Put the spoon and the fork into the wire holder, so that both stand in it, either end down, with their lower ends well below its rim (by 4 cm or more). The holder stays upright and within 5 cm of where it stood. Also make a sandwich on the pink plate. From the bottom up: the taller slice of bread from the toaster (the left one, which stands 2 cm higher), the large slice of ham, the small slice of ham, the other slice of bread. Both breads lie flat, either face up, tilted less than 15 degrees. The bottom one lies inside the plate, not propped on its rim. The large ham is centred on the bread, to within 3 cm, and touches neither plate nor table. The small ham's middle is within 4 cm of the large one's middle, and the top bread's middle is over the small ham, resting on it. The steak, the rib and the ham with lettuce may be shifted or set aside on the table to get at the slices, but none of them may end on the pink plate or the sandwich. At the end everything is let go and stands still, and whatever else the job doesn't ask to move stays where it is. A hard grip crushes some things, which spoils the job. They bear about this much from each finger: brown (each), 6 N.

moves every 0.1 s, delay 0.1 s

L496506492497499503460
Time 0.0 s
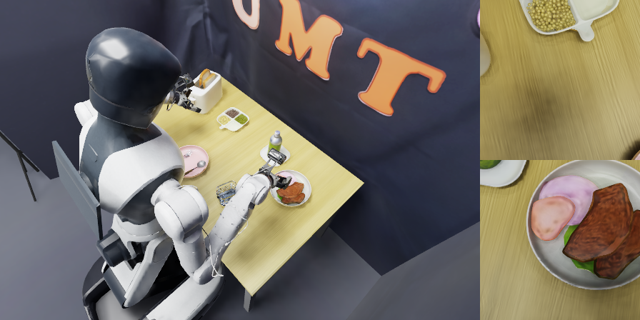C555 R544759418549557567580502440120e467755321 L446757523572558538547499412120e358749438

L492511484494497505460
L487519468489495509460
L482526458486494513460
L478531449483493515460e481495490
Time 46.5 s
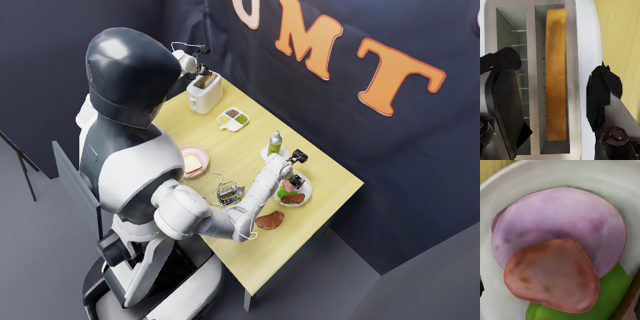C555 R569801436543585531566493426096e497745353 L454757584539570560585499447035e378718487

R507515506501498508511
R509519504500499507507
R507519503500500505500
R502518501
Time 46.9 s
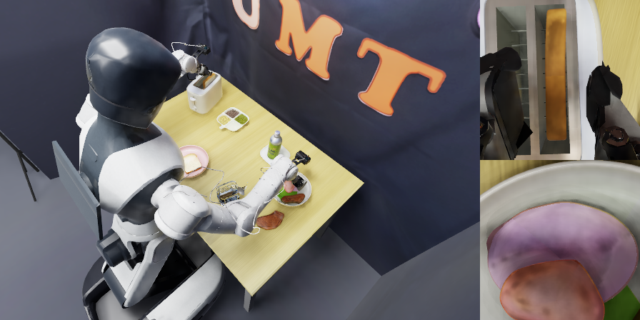C555 R571807438535588532569500427107e499742357 L454757584539570560585499447035e378718487

R501516499
R500509500
R499504499
R498503499
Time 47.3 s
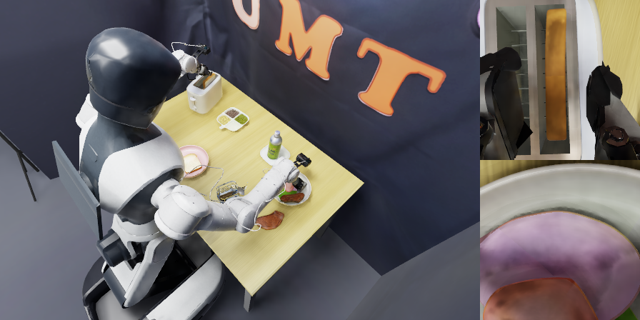C555 R572811438534588533568501427107e500741360 L454757584539570560585499447035e378718487

R498503499
R498503499
R498503499
R498503499
R498502499
R498502499
R498502499
R498502499
R498502499
R498502499
R498502499500500500494
R498502499500500500494
R498502499500500500488
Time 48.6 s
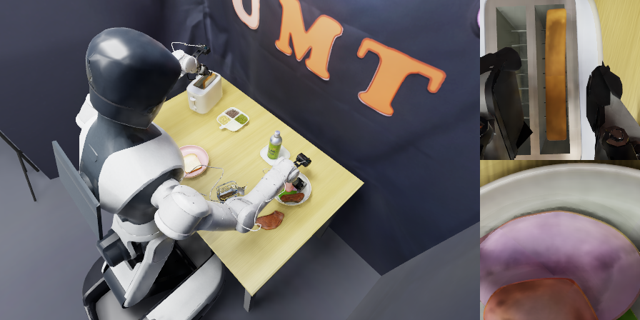C555 R572811439534588533568501427105e500741360 L454757584539570560585499447035e378718487

R499503498500500500488
R499503497499500500488
R499503497499500500494
R499503497499500501494
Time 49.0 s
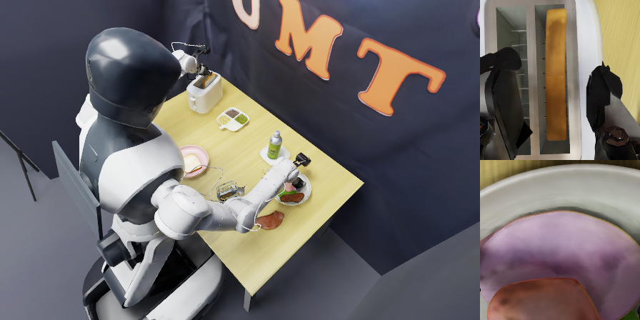C555 R572811439534588533568501427100e500741360 L454757584539570560585499447035e378718487

R499493497499500501494
R499484497499500500504
R501465500500498499500
R503449504502496498500
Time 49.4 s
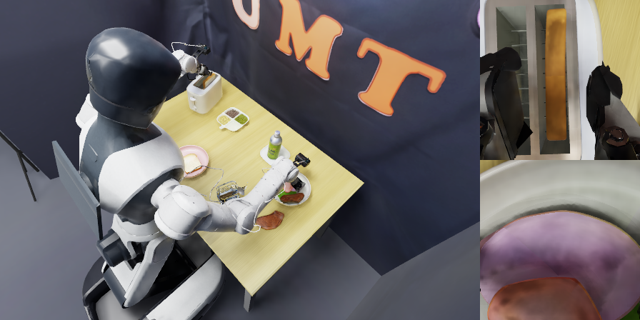C555 R570809437532590531569501427100e500741358 L454757584539570560585499447035e378718487

R495446507503488498500
R486450507502481498500
R476449508501477498500
R469444511502475498500
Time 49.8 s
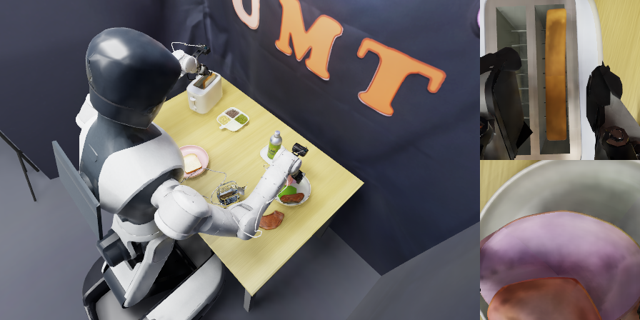C555 R564791439524589538582502443100e502741353 L454757584539570560585499447035e378718487

R464441513502477498500
R464441512502480497500
R459444515502482497500e521483492
R455448516502484498500e536470485
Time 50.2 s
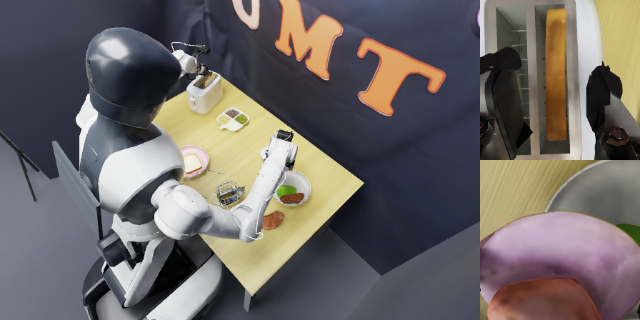C555 R548771444511589544596503471100e505740351 L454757584539570560585499447035e378718487

R451461514501485497500
R447469515501487496500
R438481517501490498500e512485504
R438488517501491497500e507488509
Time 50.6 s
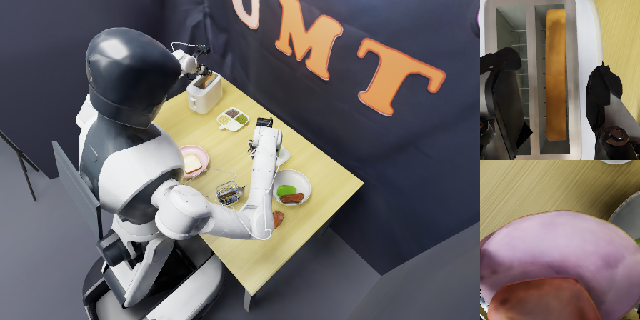C555 R526759449503589546599503488100e514732349 L454757584539570560585499447035e378718487

R437493517501492497500
R434494518502492498500
R432500518502493499500
R434506517501494499500e494497523
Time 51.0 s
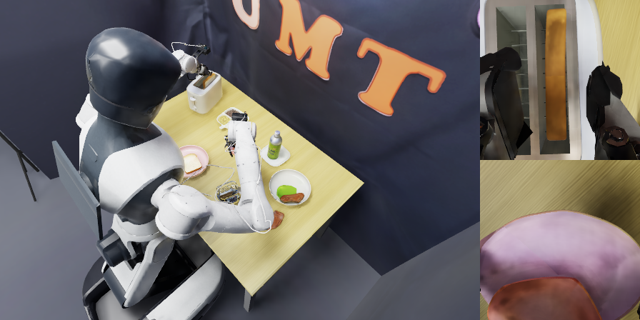C555 R501759456500589546600501497100e513731355 L454757584539570560585499447035e378718487

R436515516501495500500e493497523
R441521516502495499500
R444530514501497499500
R446538513
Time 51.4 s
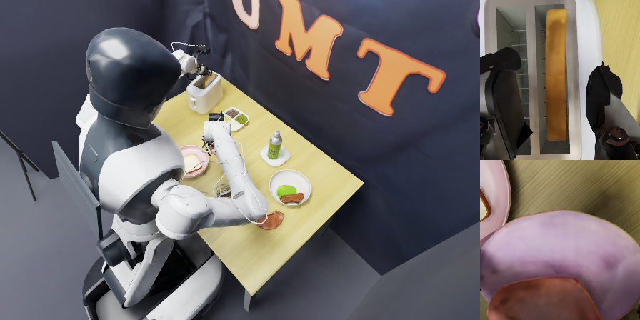C555 R476766462498588547600501502100e508732363 L454757584539570560585499447035e378718487

R447541512e479507520
R448541511e478505520
R453538511
R454537512
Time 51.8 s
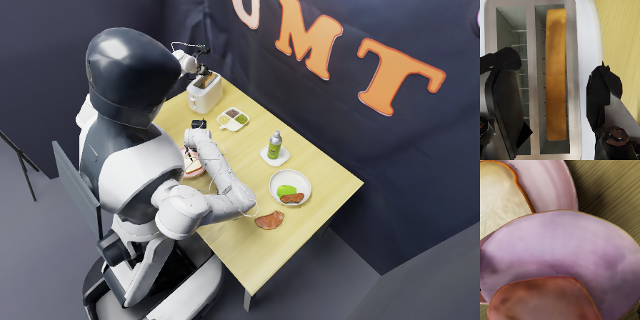C555 R455783466498588547600501503100e498736371 L454757584539570560585499447035e378718487

R460531509
R467526507
R478517506
R485511504
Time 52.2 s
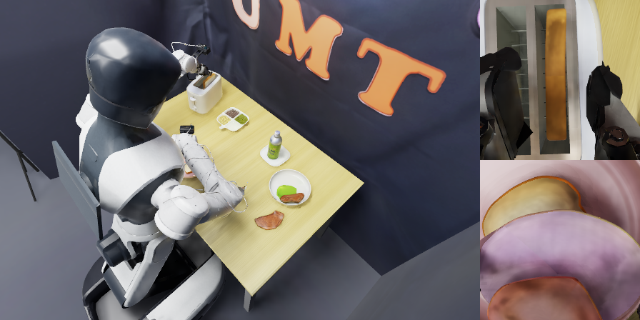C555 R440795470498589546600501503100e486740375 L454757584539570560585499447035e378718487

R494504504
R498500503
R501498502
R501497502
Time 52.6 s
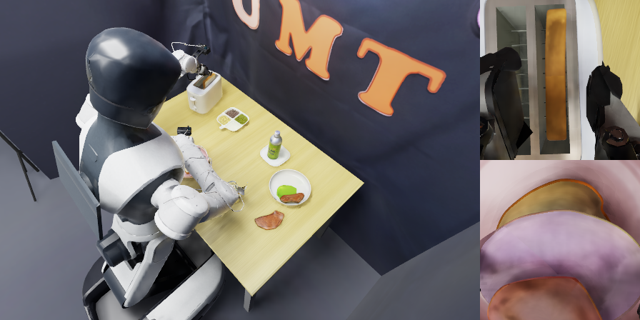C555 R438798470498589546600501503100e483741376 L454757584539570560585499447035e378718487

R501497502
R501497502
R501497502
R501497502
R501498501
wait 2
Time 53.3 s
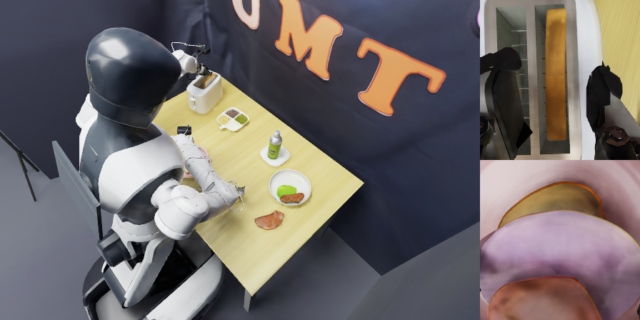C555 R438797470498588547600501503100e483741376 L454757584539570560585499447035e378718487

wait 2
R500506500
R500513500
R500522498
R500525497
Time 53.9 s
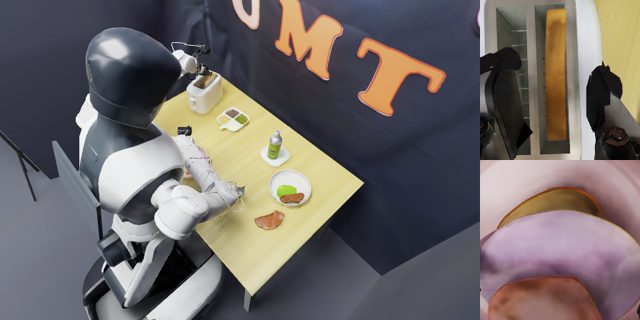C555 R438799471498588548600501503100e483741376 L454757584539570560585499447035e378718487

R498521497
R498517497
R498511498
R498506498
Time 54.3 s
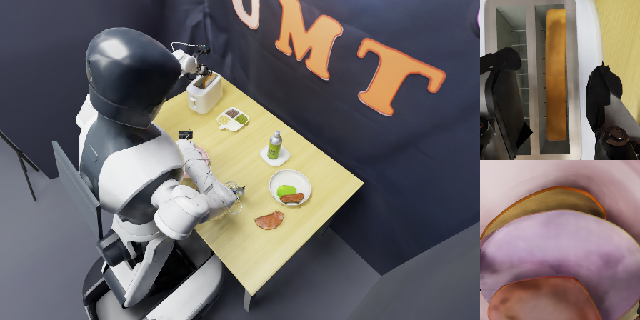C555 R438806471498588548600501503100e481743375 L454757584539570560585499447035e378718487

R498503499
R498503499
R499503498
R498502498
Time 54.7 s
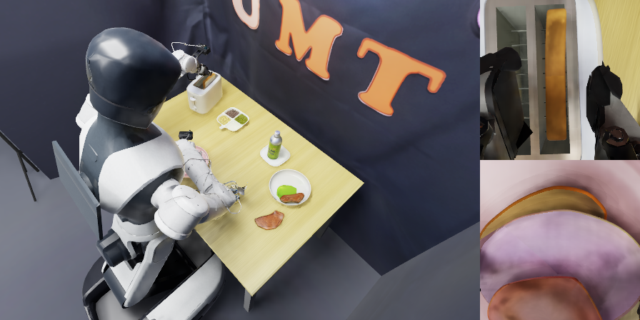C555 R438807471498588547600501503100e480743375 L454757584539570560585499447035e378718487

R499502499
hold
hold
hold
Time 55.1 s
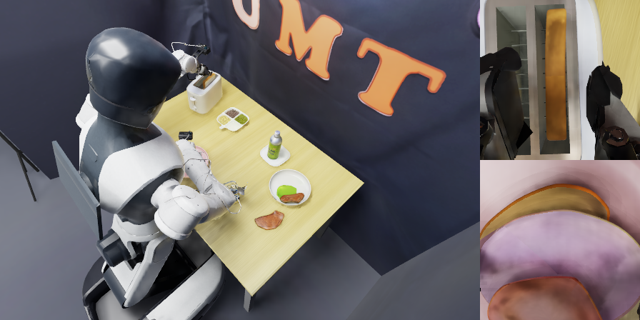C555 R438807471498588547600501503100e480743375 L454757584539570560585499447035e378718487

hold
R500499500500500500514 L501508503
R500498500500500500513 L503516505
R500494500500500500509 L505523507
R500489500 L505525508
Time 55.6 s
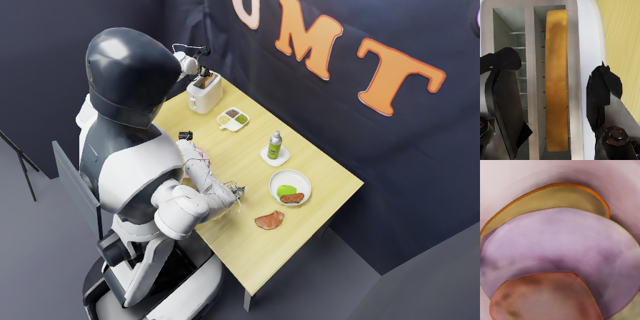C555 R438807470498589546600501503112e480743375 L455761585539570560585498447035e380718487

R500477499503500500500 L504522506
R502469498504501500500 L503517505
R502466494507502500500 L502508503
R502467491511504499500 L501502501
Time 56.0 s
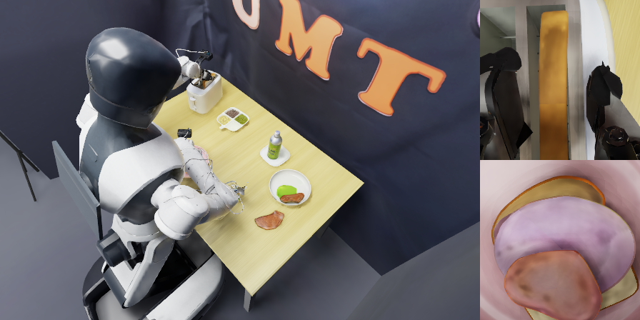C555 R438799469498587549600501501112e483742374 L457769587539570560585498447035e385718486

R500476489509503499500e505509481
R498484491506501500500e499510483
R498492495
R500497498
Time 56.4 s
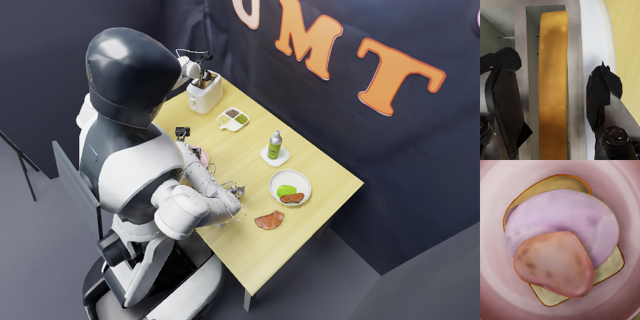C555 R438790466501581558600500498112e485745368 L457769587539570560585498447035e385718486

hold
R501498499
R501498499
hold
hold
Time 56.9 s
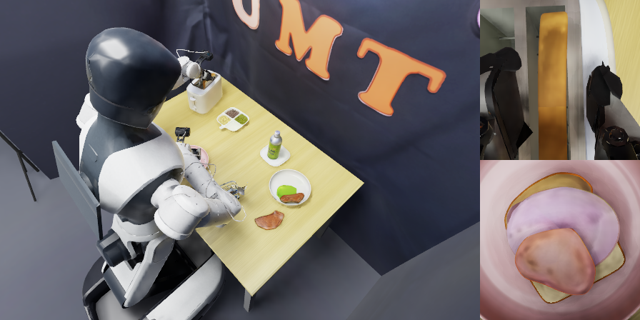C555 R438790466501581559600500498112e486745368 L457769587539570560585499447035e385718486

hold
L500500500500500500495
L500500500500500500495
L500500500500500500495
L500500500500500500495
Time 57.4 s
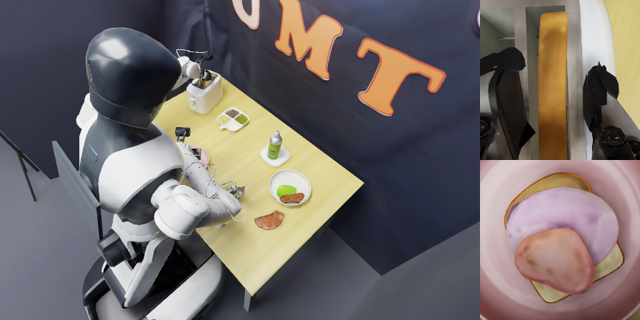C555 R438789466501581559600500498112e486745368 L457769587539570560585499447031e385718486

L500500500500500500495
L500500500500500500495
L500500500500500500495
L500500500500500500495
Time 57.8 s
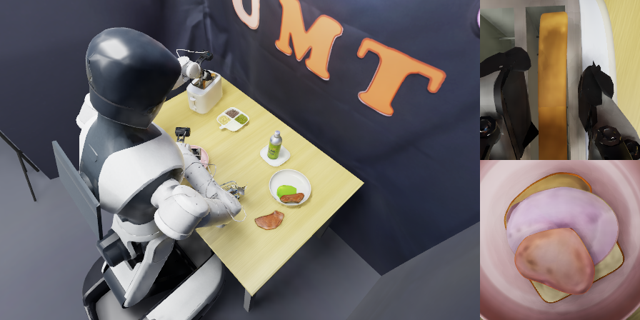C555 R438789466501581559600500498112e486745367 L457769587539570560585499447025e385718486

L500500500500500500495
L500500500500500500495
L500500500500500500495
L500500500500500500495
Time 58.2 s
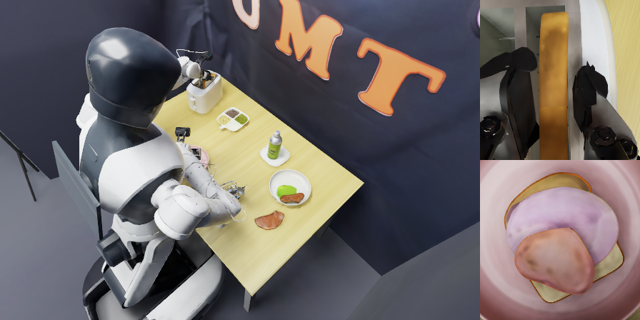C555 R438789466501581559600500498112e486745367 L457769587539570560585499447019e385718486

L500500500500500500495
L500500500500500500495
L500500500500500500495
hold
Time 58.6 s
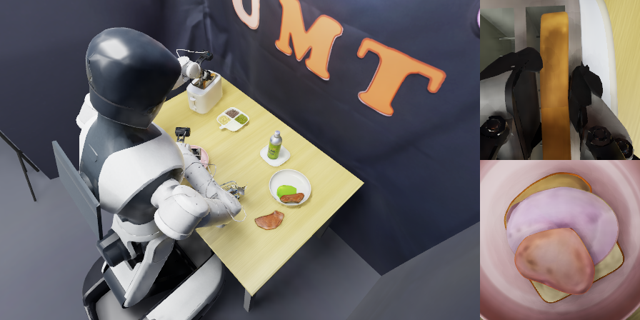C555 R438789466501581559600500498112e486745367 L457769587539570560585499447013e385718486

hold
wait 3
R506493501 L499491500
R512485502501502500500 L499482500
R522470506502503500500 L500466501
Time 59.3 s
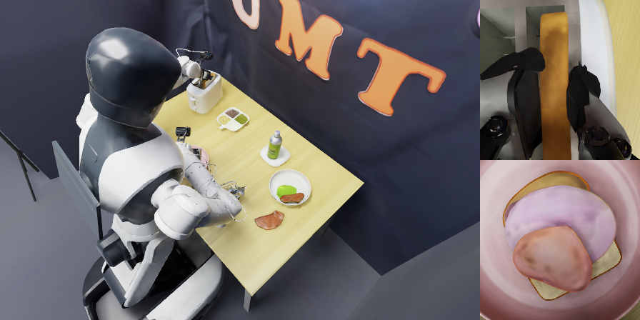C555 R440788466501581559600501497112e487744368 L457767587539570560585499447011e385718487

R529461507503503500500 L501456501
R538450509504504499500e517491500 L501451498
R541447507504504499500e518489501 L501454493500500498500
R546448502504506500500 L501470477499502497500
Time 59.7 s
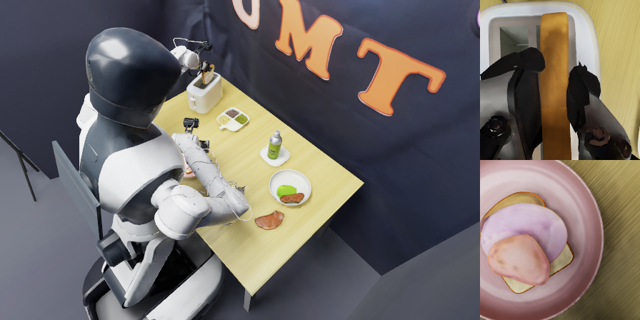C555 R452772468504579561600500492112e494741368 L457752586538570560585499447011e381715488

R551452496503507500500 L500483463498503497500
R556463485503508499500 L498498445496503497500
R558472476503508499500 L499501436496504496500
R557486466502509499500 L499504432495505496500
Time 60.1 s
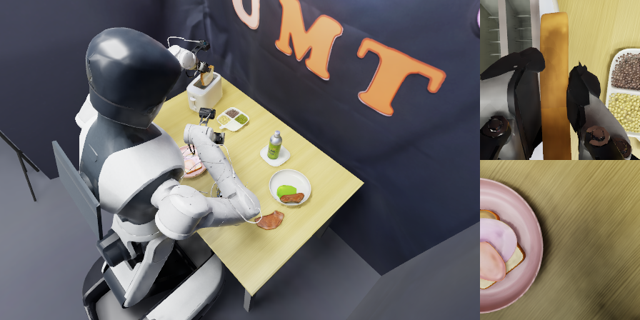C555 R472756464511577563598501483112e504736362 L457745570544570556583492445011e371719486

R556492463501509499500 L497505432495505496500e469519479
R554499459500509500500 L495509433494506495500e468520475
R556499459501510500500 L493513433493507493500
R556499458501510500500e514487444 L489519434491507493500
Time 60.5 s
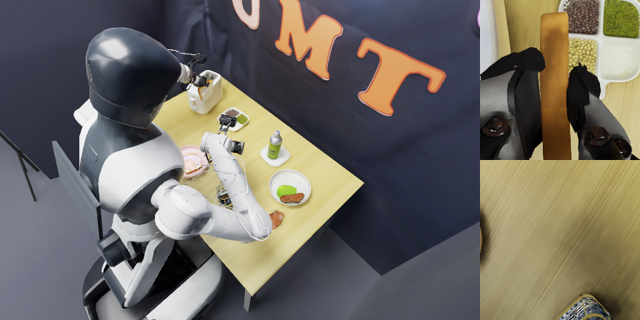C555 R495753449519576562595500470112e513733344 L457748543553571547577482439011e358726477

R555499458501509500500e511483444 L486522436490508492500
R557498458500510499500 L485526438489509491500
R556499458500510499500 L482529440489509491500
R553499460501509499500 L481530440489508491500
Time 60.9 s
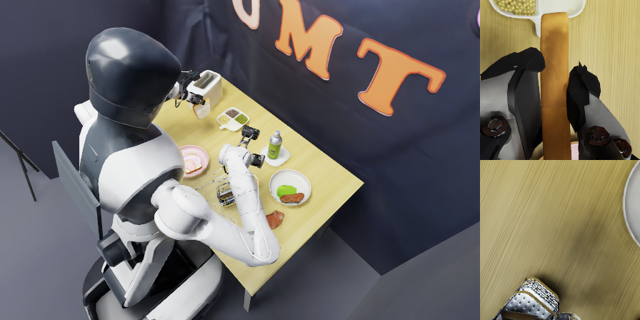C555 R517752433527575560591501458112e516728322 L453756518567568529566464434011e344732462

R551500461500509499500 L481531440489508491500
R543500466500508500500 L481530439488509491500
R537500472500507500500 L481530440488509491500
R527502480499505500500 L482528444489508492500e483497452
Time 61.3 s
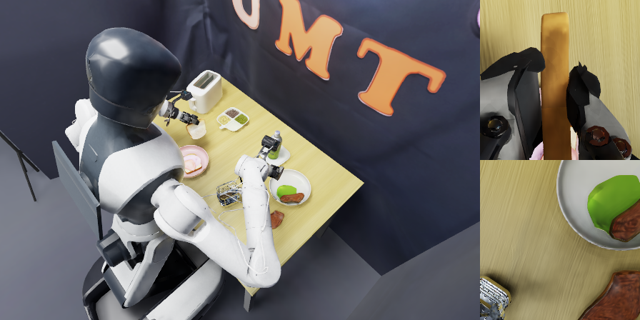C555 R535751419534574558586501449112e515721307 L447768494579561510550446433011e333734443

R520503485499504500500 L482528446489507493500e486496457
R510502493 L485523456490505494500
R505503497 L487520463492505495500
R502502499 L492514473494504496500
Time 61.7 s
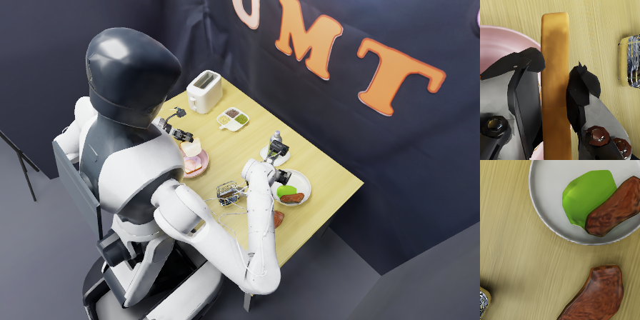C555 R541751414537574556584500445112e514718302 L442777474585552494536432436011e328733428

R502502499 L493511481495502498500
R502502499 L497505491
R502502499 L498502496
R502502500
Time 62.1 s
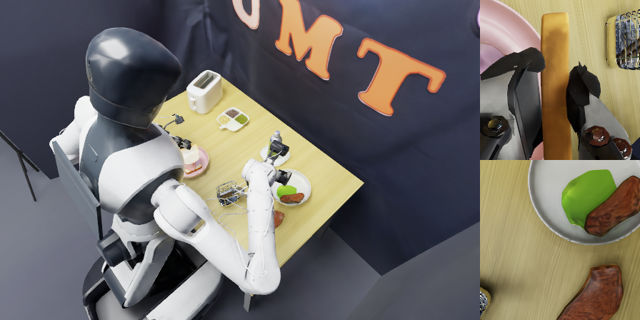C555 R541751414537574556583500445112e514718302 L440780468587549489532428438011e327731425

R501501500
hold
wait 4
L500507500
L500515501
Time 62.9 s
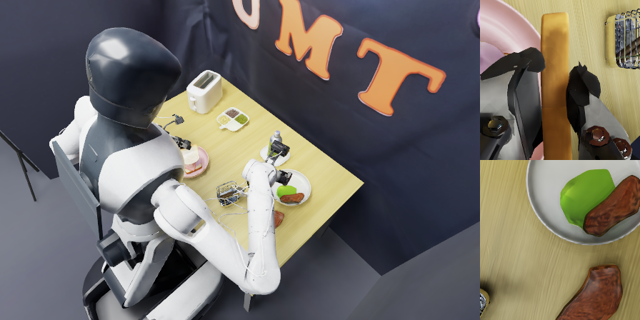C555 R542751414537575556583500445112e514718302 L440781468587549489532428439011e327731424

L500522500
L501524500
L501521499
L500518500
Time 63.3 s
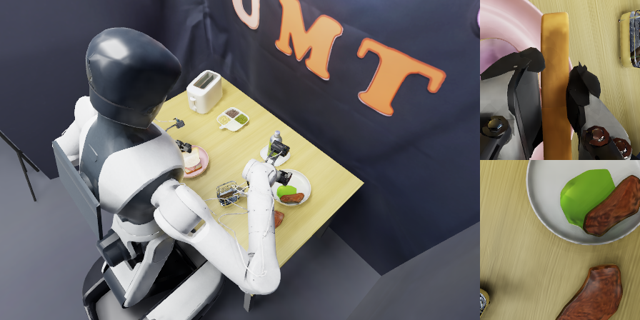C555 R542751414537575556583500445112e514718302 L440788468587549489532428439011e328733424

L500510500
L500504500
hold
hold
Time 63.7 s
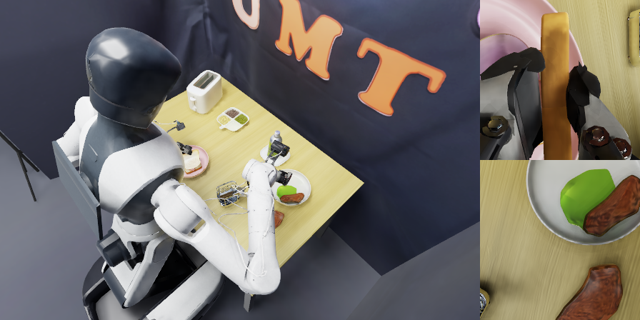C555 R542751414537575556583500445112e514718302 L439791468587549489533428439011e330734425

L500500501501500500540
L499500503501500500540
L498499504500500500540
L497499505500500500540
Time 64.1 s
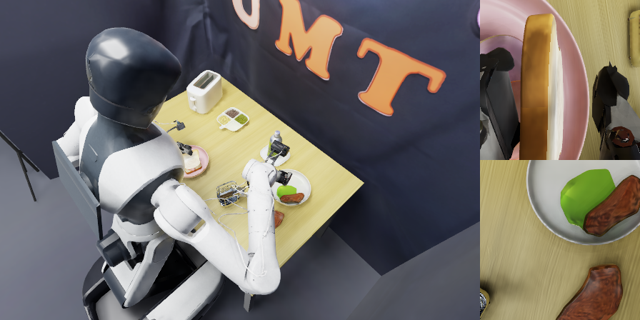C555 R542751414537575556583500445112e514718302 L439791468587548489532428439048e329734425

L497500505500500500540
L497500505500500501540
L497497506500500501535
L496494508500500500522
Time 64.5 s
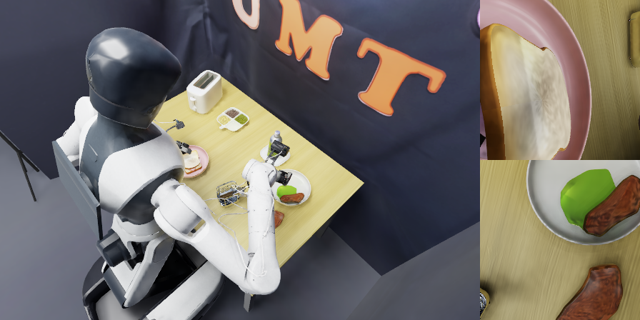C555 R542751414537575556583500445112e514718302 L439791470587548489532428439103e329734426

L494482512501500500510
L492471515
L491466516
L491466516
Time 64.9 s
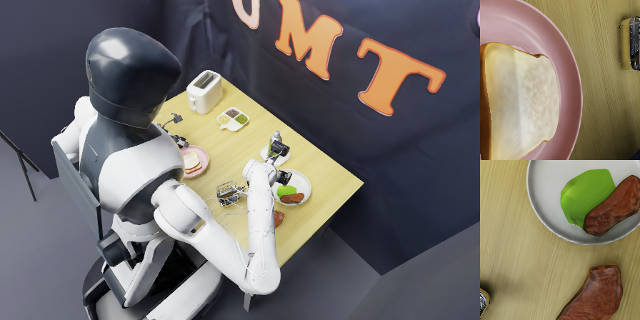C555 R542751414537575556583500445112e514718302 L436782474587548489532428439119e327731428

L493475512
L495482509
L496492504
L498497502
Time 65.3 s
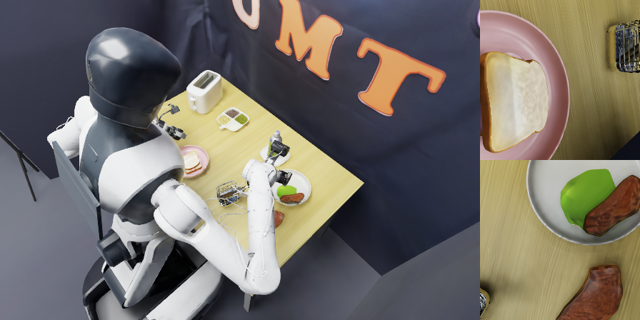C555 R542751414537575556583500445112e514718302 L434773479587548489532428438119e324729430

hold
hold
hold
hold
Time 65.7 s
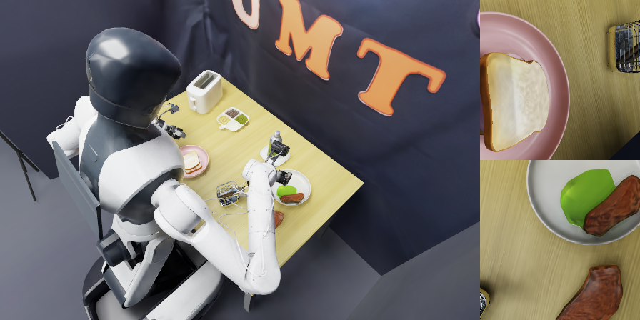C555 R542751414537575556583500445112e514718302 L434773479587548489532428438119e324728430

hold
hold
hold
hold
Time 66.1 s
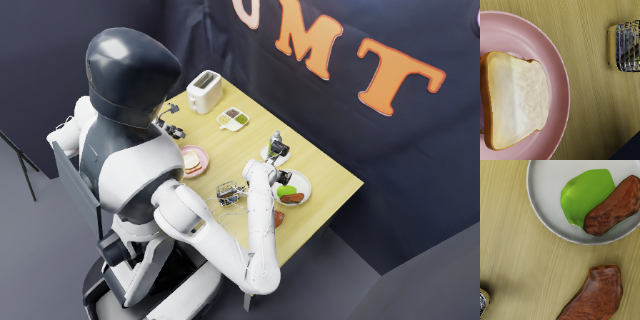C555 R542751414537575556583500445112e514718302 L434773479587549489533428438119e324728430

hold
hold
hold
hold
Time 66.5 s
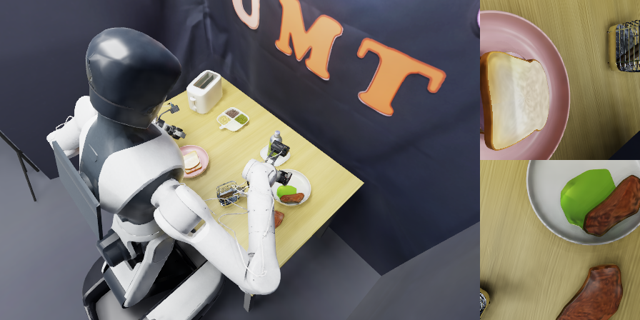C555 R542751414537575556583500445112e514718302 L434773479587549489533428438119e324728430

done
